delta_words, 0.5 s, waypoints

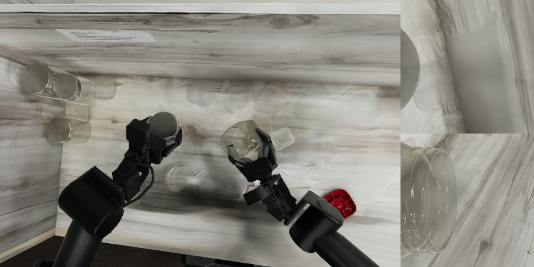R 17 707 5, -49 11 87, 77 -42 48, 87. L -202 693 41, 24 70 67, 94 0 -34, 85. Camera 842, -14 99 2, 99 14 0

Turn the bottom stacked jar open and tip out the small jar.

R left 56 down 38 near 9 tipnear 9 ccw 3 tipleft 15 close 41 L right 0 tipaway 0 close 41
